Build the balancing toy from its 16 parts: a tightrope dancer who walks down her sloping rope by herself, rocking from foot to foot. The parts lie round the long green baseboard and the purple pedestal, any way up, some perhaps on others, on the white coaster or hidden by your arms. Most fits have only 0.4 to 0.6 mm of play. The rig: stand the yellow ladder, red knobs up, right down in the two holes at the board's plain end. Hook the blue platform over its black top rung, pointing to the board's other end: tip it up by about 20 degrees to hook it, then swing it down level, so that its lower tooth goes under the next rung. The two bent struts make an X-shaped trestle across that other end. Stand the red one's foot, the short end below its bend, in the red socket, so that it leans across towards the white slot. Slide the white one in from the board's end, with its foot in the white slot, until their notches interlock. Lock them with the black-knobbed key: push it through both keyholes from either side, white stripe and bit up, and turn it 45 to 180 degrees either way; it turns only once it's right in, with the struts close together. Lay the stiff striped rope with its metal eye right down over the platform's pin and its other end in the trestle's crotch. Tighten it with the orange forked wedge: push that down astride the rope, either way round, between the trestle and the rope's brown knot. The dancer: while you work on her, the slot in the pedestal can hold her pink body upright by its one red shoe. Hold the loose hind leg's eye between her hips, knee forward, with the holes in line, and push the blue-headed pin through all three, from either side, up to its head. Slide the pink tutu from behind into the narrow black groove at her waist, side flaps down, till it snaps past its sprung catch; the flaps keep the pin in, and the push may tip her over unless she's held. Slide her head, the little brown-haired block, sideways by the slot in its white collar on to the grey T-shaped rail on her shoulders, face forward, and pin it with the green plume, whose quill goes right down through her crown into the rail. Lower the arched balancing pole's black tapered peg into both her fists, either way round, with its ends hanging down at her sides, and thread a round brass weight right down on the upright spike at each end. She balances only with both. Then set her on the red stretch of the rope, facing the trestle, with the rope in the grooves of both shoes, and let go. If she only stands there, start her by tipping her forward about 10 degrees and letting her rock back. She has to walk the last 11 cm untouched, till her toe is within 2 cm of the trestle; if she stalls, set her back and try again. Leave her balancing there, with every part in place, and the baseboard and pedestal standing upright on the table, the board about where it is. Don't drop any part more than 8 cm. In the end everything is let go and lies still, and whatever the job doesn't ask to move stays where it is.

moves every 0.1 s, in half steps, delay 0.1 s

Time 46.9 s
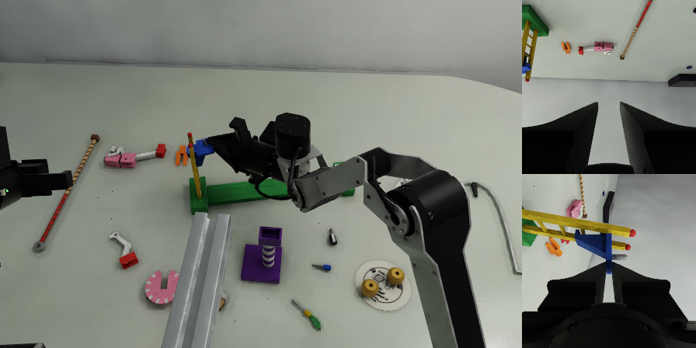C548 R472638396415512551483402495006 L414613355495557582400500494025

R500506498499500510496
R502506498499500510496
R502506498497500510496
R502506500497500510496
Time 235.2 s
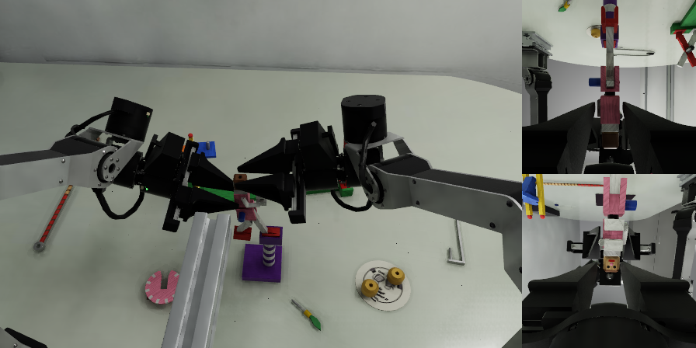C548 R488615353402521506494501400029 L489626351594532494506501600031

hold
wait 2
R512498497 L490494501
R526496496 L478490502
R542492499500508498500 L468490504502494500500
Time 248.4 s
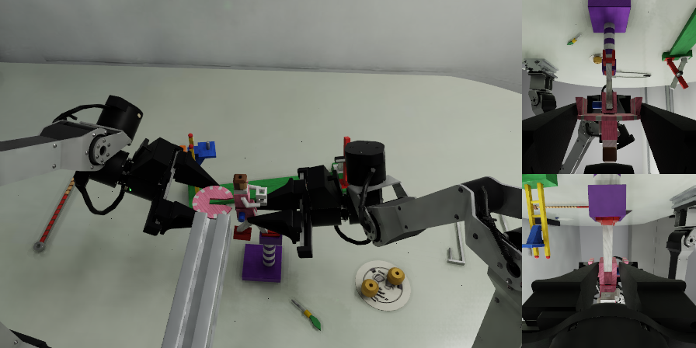C548 R492635352402520506494499400024 L480633352588547494507501600065

hold
hold
R500500502500500500494
R500500502500500500494
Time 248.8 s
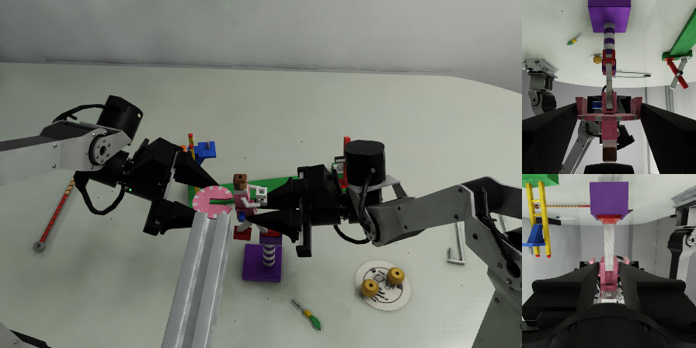C548 R492635352402520506494499400022 L480633352588547494507501600065

hold
hold
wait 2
R500500500500500500480
R500500500500500500480
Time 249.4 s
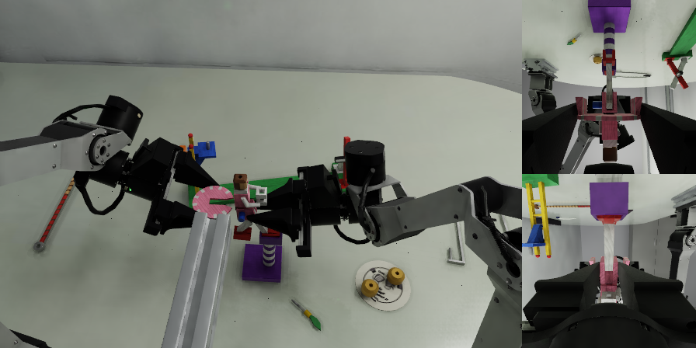C548 R492635352402520506494499400021 L480633352588547494507501600065

R500500500500500500480
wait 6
L502498500
L504498500498498500490
L506498500
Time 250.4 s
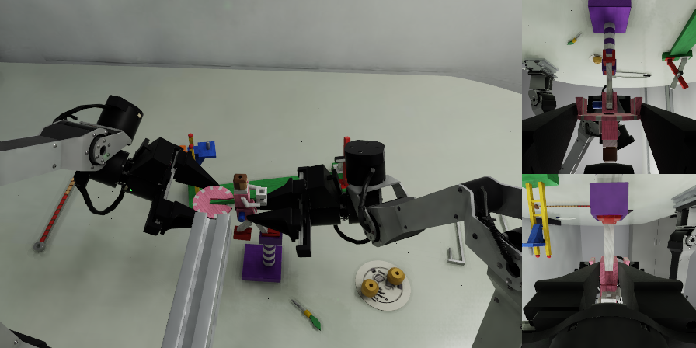C548 R492635352402520506494499400021 L480633352588547494506502600065

L506500498500498500490
L506500496
L504500494
L502502496
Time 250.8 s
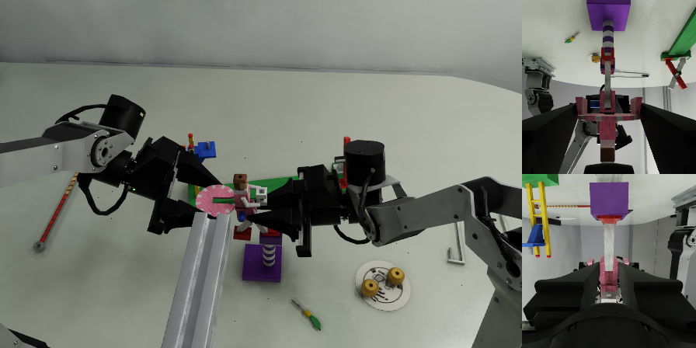C548 R492635352402520506494499400021 L481632352588547495505501600065

L502504500
L502502500
L502502500
L502500498
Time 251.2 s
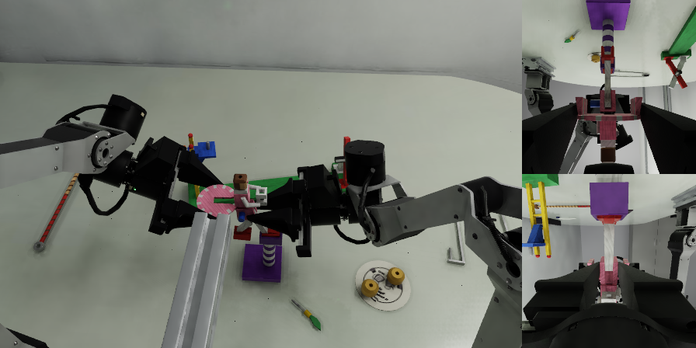C548 R492635352402520506494499400021 L482632352588547495505501600065

L502498496
L504498494
L504502494
L504502496
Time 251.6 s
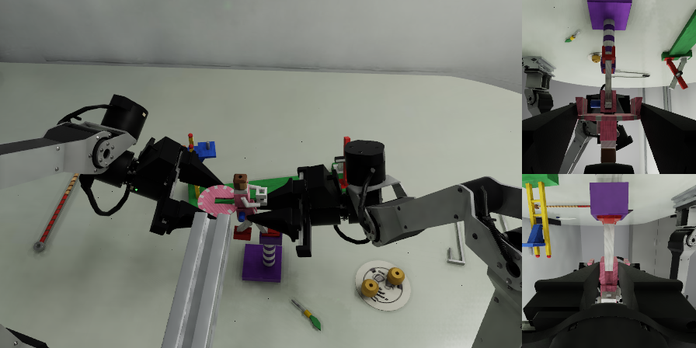C548 R492635352402520506494499400021 L482632352588547495505502600065

L502504498
L502504500
L502502502
L502498500
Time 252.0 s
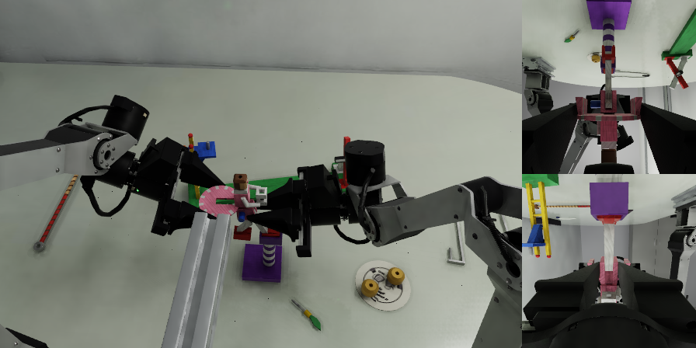C548 R492635352402520506494499400021 L483633352588547495505501600065

L504494498
L504496496
L504498496
L504502496
L504504498
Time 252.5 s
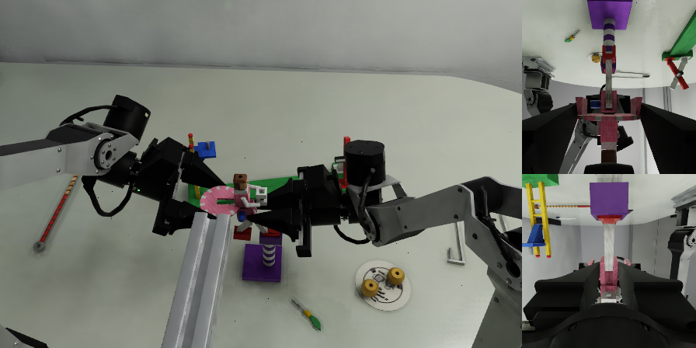C548 R492635352402520506494499400021 L483633352588547495505501600065

L504502500
L504502500
L504498500
L504496498
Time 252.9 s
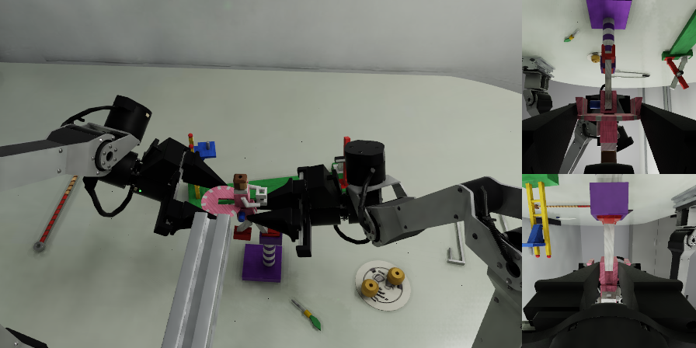C548 R492635352402520506494499400021 L483633352588547495505501600065

L504496498
L502496498
hold
hold
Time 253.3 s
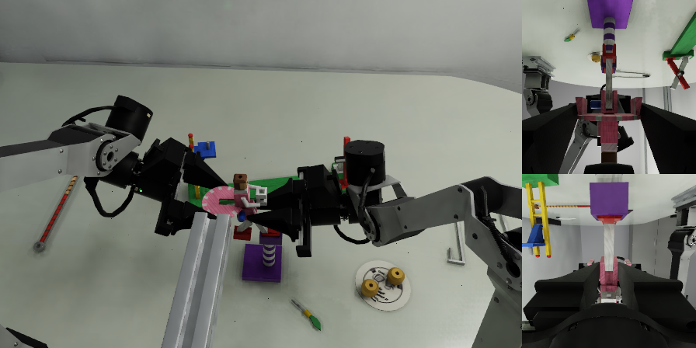C548 R492635352402520506494499400021 L484633352588547495505502600065

L506498500500498500490
L510498499
L514500497
L514500497500500498490
L514500497
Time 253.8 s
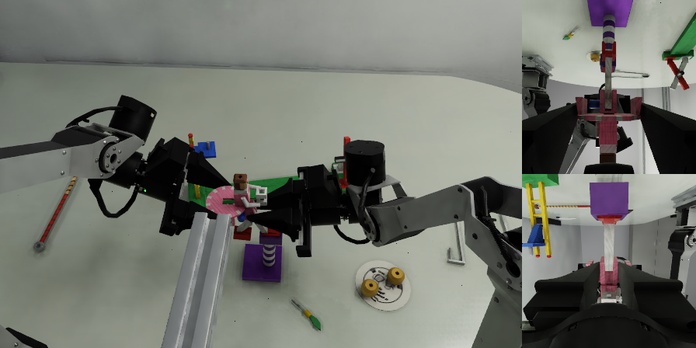C548 R492635352402520506493499400021 L486633352588547496503503600065

L514500497
L516500497
L516500497
L516500497
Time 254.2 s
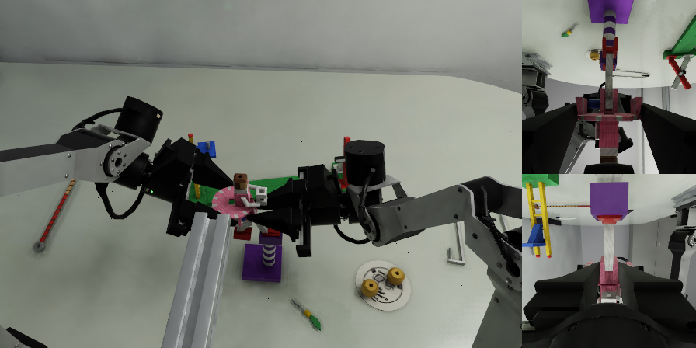C548 R492635352402520506493499400021 L488633352588547496503503600065

L516500497
L516500499
L516500499
L516498499
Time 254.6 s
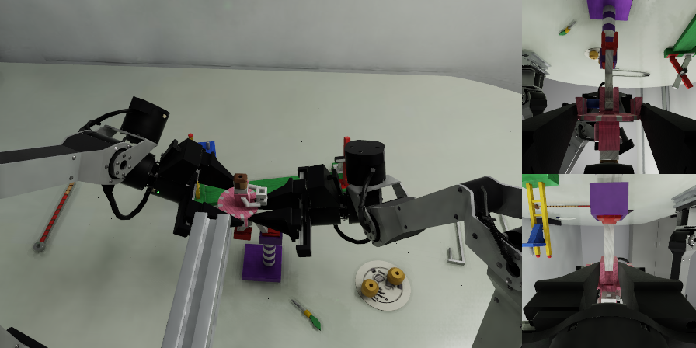C548 R492635352402520506493499400021 L491632352588547497503502600065

L516498497
L512498497
L508498497
L506498498
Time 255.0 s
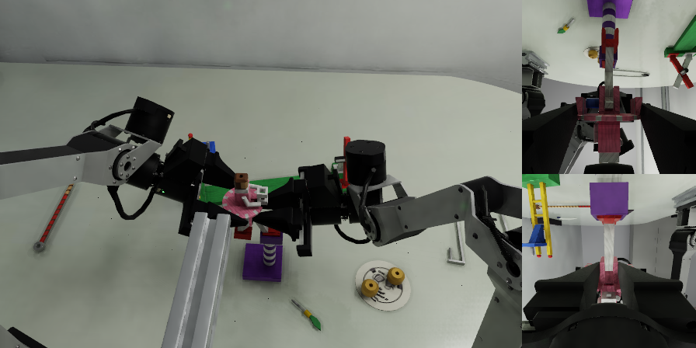C548 R492635352402520507493499400021 L492632352588548497502502600065

L506498498
L506498496
L506498498
L506498498
L506498496
R500500498500500500514 L502498498500502500514
R500500500500500500512 L498498500500500500512
R500500500500500500509 L498500500500500500509
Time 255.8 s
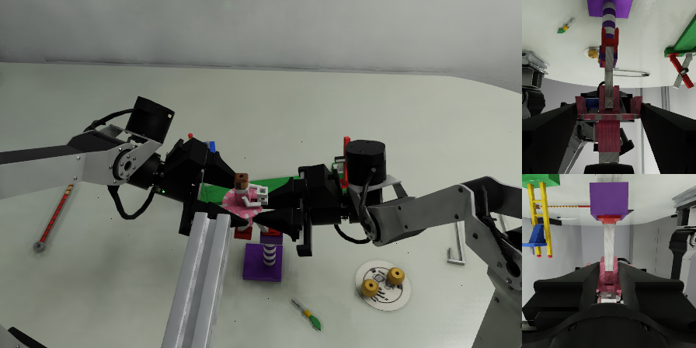C548 R492635352402520506493499400026 L492632352588548497502502600070

hold
L496504500
L496502500
L496502500
hold
R516498501 L488496501
R528496500 L476490502
R540494495498502498500 L464480505
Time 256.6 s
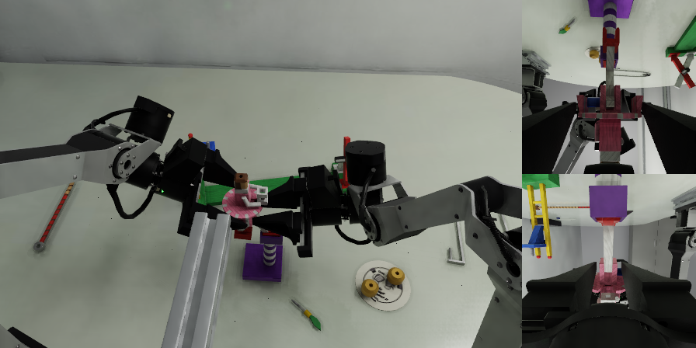C548 R494635352402521506494499400031 L490632351588548496503503600075

R543490491498506496500 L454472507
R540496477493512492500 L447466510502492500500
R534500467493514488500 L443466510500488500500
R523510452491518481500 L440468508500482500500
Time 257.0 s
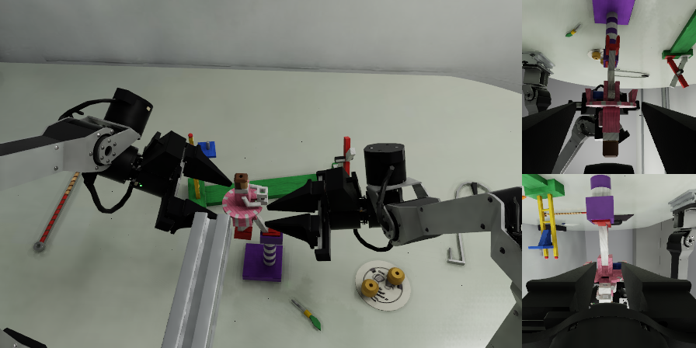C548 R501636348404527511487495401031 L482628351587549497501504600075

R512514443488522477500 L439472510500476500500
R505516433486522475500 L438478509502468502500
R503518430488520475500 L438484507500460504500
R505520435488518475500 L440484504504458504500
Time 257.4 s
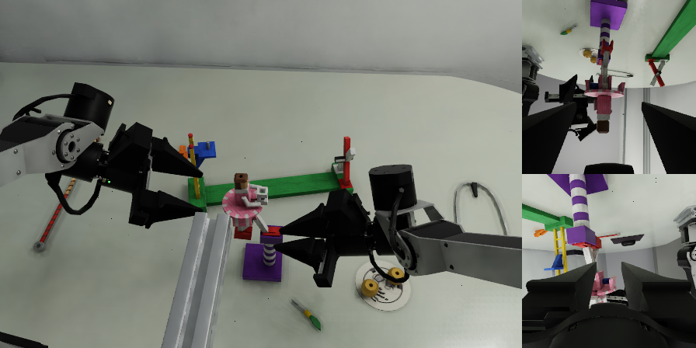C548 R504641339415546525467489406031 L471625353586550512482506598075

R506524443488516477500 L440482504504460502500
R509530459488514475500 L440484504504460502500
R512534467488512471500 L440484504504458504500
R516540475486512469500 L440484502504458504500
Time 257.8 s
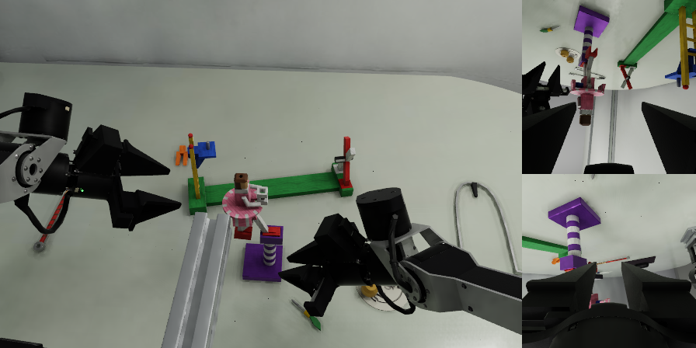C548 R508649332430565530452488413031 L461623354578552534457507590075

R515540481484510469500 L440484502504458504500
R515540487484512469495 L440484502502458504500
R515544489484512469495 L442484502502460502500
R517546487484512467500 L442486500502460502500
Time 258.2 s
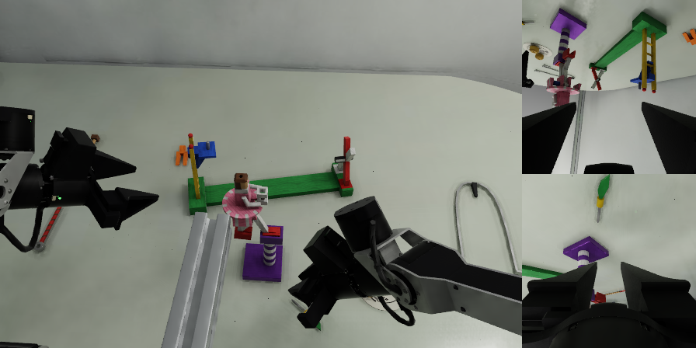C548 R512657329449581528441491420027 L450620354565553554434506575075

R517548487482512467500 L440488500500458504500
R515544487484510469500 L440488498500458504500
R515542487484510471500 L444486500502460504500
R511534489488508477500 L444486500502460502500
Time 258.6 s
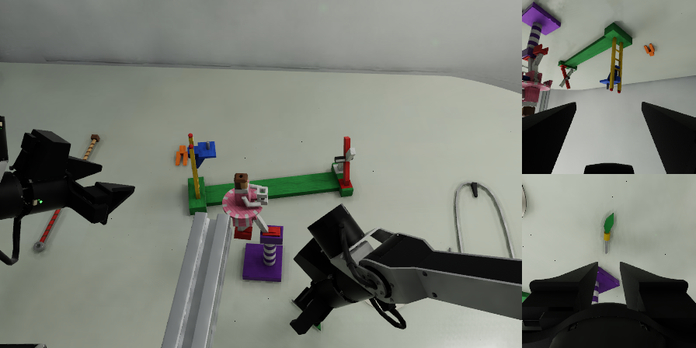C548 R517665327471593523432497427027 L439619355547556569416504554075

R507528491491506481500 L444486498500460502500
R504514494493504488500 L442488498500460504500
R500506498 L442486498500460504500
L446484500502462502500
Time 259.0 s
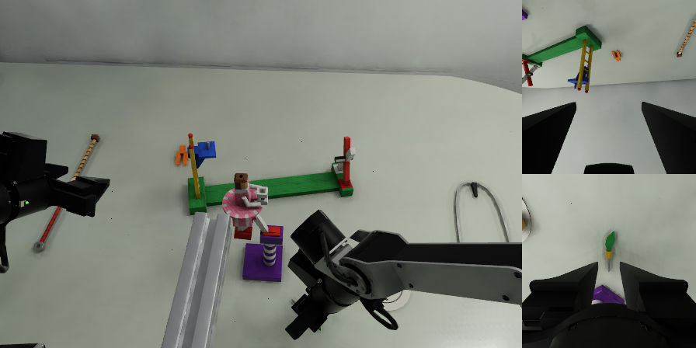C548 R518669326479596519430499429027 L428618355525558578404503529075

L452484500502466502500
L466488498500476502500
L472490498500480502500
L474492498500482502500
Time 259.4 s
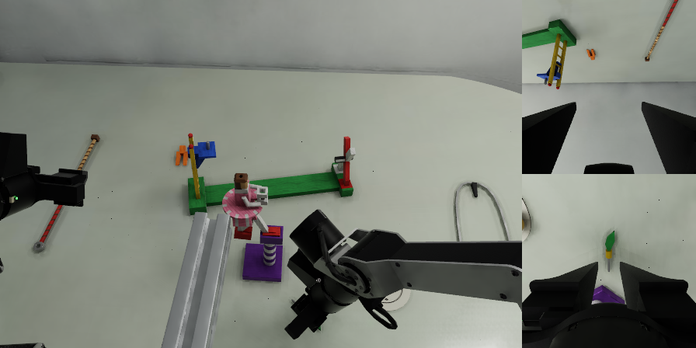C548 R518669326480596519430499429027 L421616355510558581401502510075

L478492498500484500500
L480492499500486500500
L486494499502490502500
L486496499500490502500
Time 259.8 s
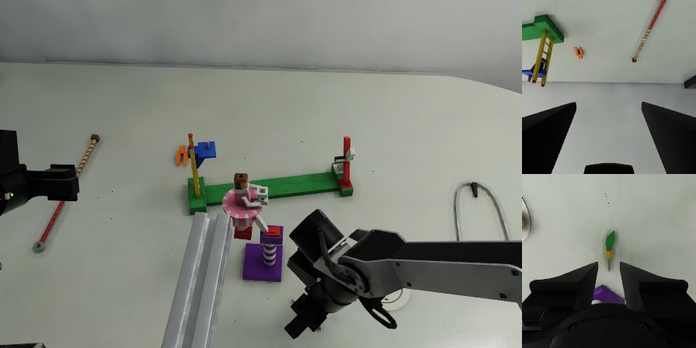C548 R518669326480596519430499429027 L418615355502558581400501502075

L484496499500488500500
L484496499500488500500
L488496501500490500500
L494498500
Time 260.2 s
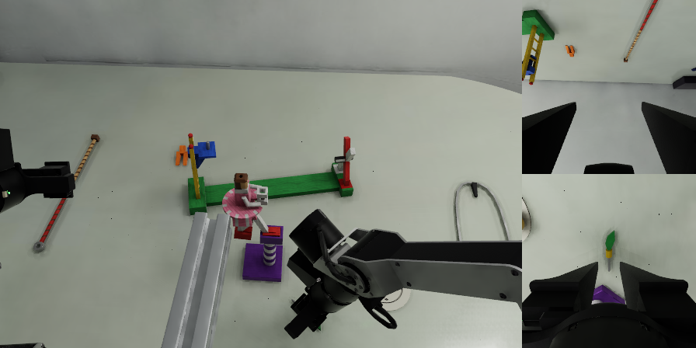C548 R518669326480596519430499429027 L415614355496558581400501495075

hold
hold
hold
R498510498500498500500
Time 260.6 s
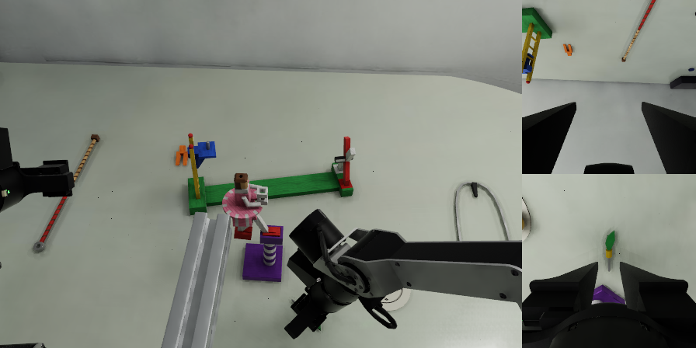C548 R518669326480596519430499429027 L415614355496558581400501494075

R496518498
R498516498
R504520494
R504520496
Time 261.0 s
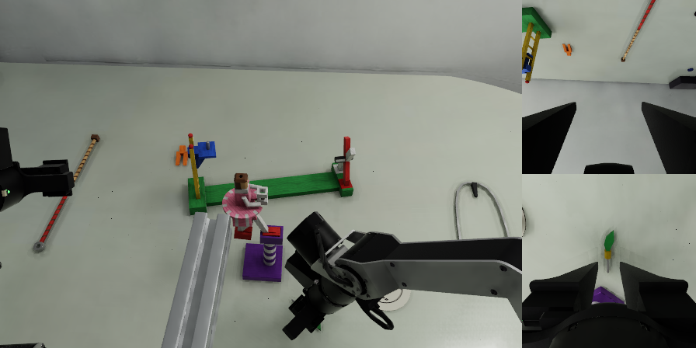C548 R517671327479596520430499428027 L415614355496558581400501494075

R504520496500498500500
R504518496
R504518496
R502520496
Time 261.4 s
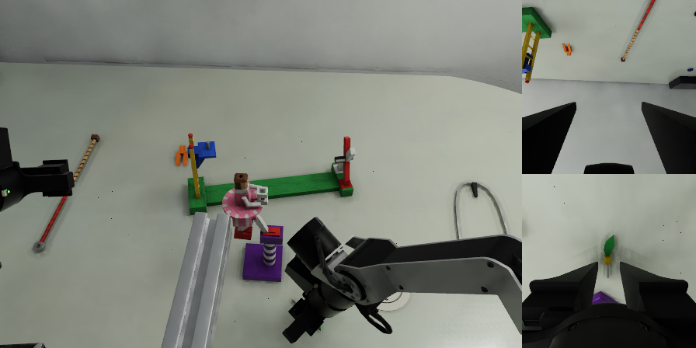C548 R517674327479596520430500428027 L415614355496558581400501494075

R504516496
R504508496498498500473
R502504496498498500473
R502502498500500500487
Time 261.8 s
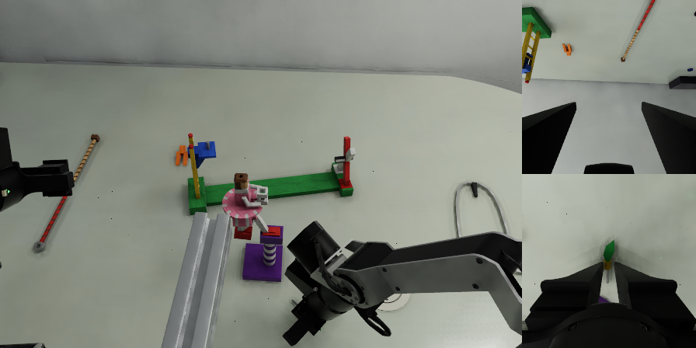C548 R517675326479596520431500428008 L415614355496558581400501494075

R502502498500500500494
R502502498498498500493
R502502498500500500493
hold
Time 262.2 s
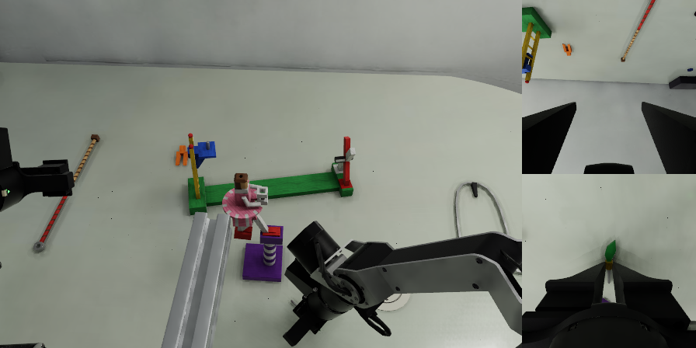C548 R517675326479596520431500428008 L415614355496558581400501494075

hold
hold
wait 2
R500488500
R500474502
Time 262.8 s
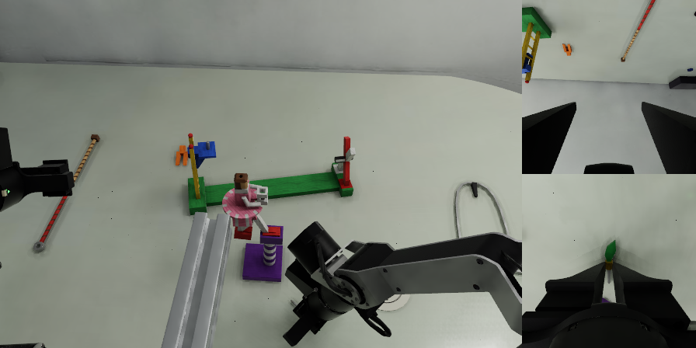C548 R517675326479596519431500428008 L415614355496558581400501494075

R494454506498504504493
R485436517499508508493
R482424521495514512493
R480416524491518515493
